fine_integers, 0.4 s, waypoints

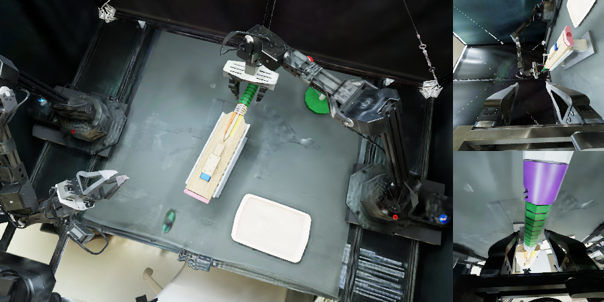R 175 -1 114, -31 -6 -95, -10 -99 10, 52. L -157 240 248, 60 -80 1, 0 -1 -100, 62. Camera -204 -40 936, 24 7 -97, 26 -97 0
17503,-56,11425,30196,-1796,-4826,5221,-15675,24020,24753,-6172,18394,-18674,6182

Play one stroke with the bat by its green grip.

18125,168,12194,30258,-2289,-4910,5354,-15704,23989,24760,-6289,18295,-18598,6217
